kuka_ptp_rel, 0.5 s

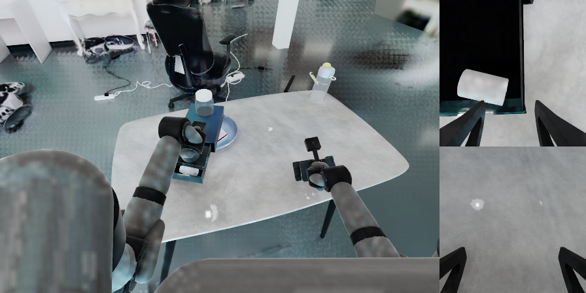R joints 6 15 -1 -97 0 40 -1, 585 -271 50, 73 -11 -68, 5 -98 20, 89. L joints -5 11 -10 -109 22 86 9, 539 142 125, 37 -9 -92, -24 -97 0, 48. Torso joints 702. Base. Camera 64 64 678, 71 0 -71, 0 -100 0

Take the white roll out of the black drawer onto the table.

L: PTP_REL {A1 -10.39, A2 7.13, A3 -6.70, A4 11.93, A5 0.97, A6 -2.87, A7 -10.39}
L: GRIP(73.2)
